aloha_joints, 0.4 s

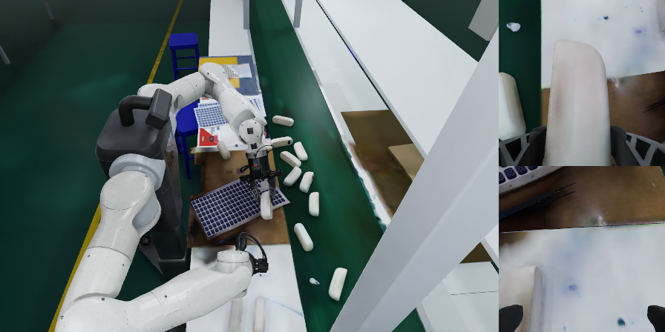R joints 2 9 -26 -129 31 17 44, 268 -210 82, 16 55 -82, 98 -16 8, 82. L joints 11 -35 1 -121 -38 36 -34, 352 2 130, 13 -59 -80, -97 10 -23, 37. Camera 245 -683 995, 5 70 -71, 100 -7 0
[0.191, -0.610, 0.022, -2.105, -0.667, 0.633, -0.596, 0.45, 0.033, 0.156, -0.445, -2.246, 0.539, 0.303, 0.775, 1.00]

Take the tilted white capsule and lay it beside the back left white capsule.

[0.191, -0.611, 0.022, -2.105, -0.667, 0.633, -0.596, 0.27, -0.130, -0.243, -0.185, -2.226, 0.704, 0.505, 0.516, 1.00]
